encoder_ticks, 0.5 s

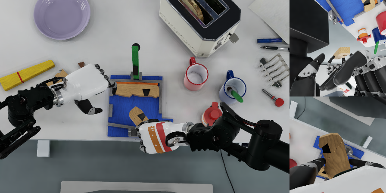R joints 80 -43 -2 106 -138 -4 30, 290 -63 198, 2 6 -100, -42 91 5, 40, tips -51 103 197, -57 161 213, -54 106 159, -75 108 152, -95 111 146. L joints -59 43 -25 -97 97 -19 -4, 384 72 240, -36 -58 -73, 80 -60 8, 50, tips 34 102 189, 37 183 197, 42 129 142, 58 138 132, 77 145 123. Camera 166 -37 1260, 22 1 -97, 3 -100 0
2960,1557,2031,3258,482,2000,2395,40,-51,103,197,-57,161,213,-54,106,159,-75,108,152,-95,111,146,1379,2532,1763,943,3149,1836,1998,50,34,102,189,37,183,197,42,129,142,58,138,132,77,145,123

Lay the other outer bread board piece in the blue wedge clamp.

3063,1654,1958,3218,508,1984,2373,0,-51,103,197,-57,161,213,-54,106,159,-75,108,152,-95,111,146,1354,2534,1768,912,3160,1807,1973,56,34,102,189,37,182,197,42,129,142,58,138,132,77,145,123
